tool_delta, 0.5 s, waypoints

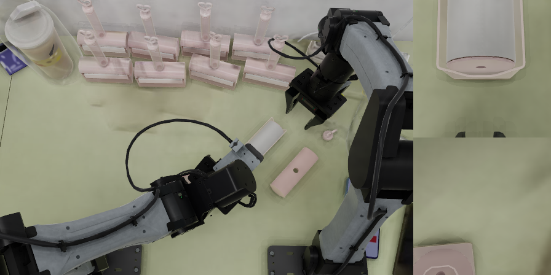R 200 753 254, -23 93 -30, 70 -5 -71, 50. L 51 755 132, 39 81 43, 72 2 -69, 13. Camera 812, 0 96 26, 100 0 0

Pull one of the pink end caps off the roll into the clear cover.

R495479511504471495501 L507502512498503500499
